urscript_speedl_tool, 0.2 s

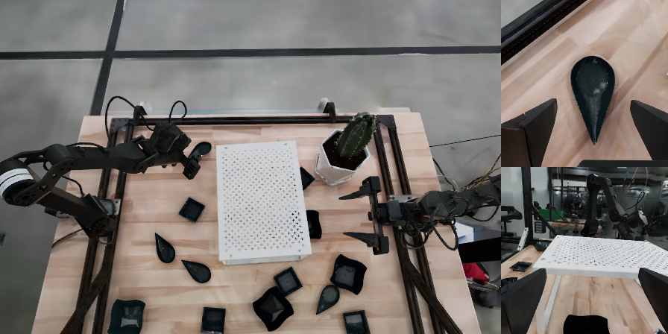R 237 723 175, -100 -1 -3, -3 -9 100, 80. L -188 878 421, 47 77 43, 69 -1 -73, 62. Camera 914, 0 92 39, 100 0 0

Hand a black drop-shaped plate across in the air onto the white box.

speedl(in_tool([0.000, 0.000, 0.000, 0.00, 0.00, 0.00]), a=5) # right
rq_move(0) # right
speedl(in_tool([-0.015, 0.002, 0.043, 0.00, 0.00, 0.00]), a=5) # left
rq_move(56) # left
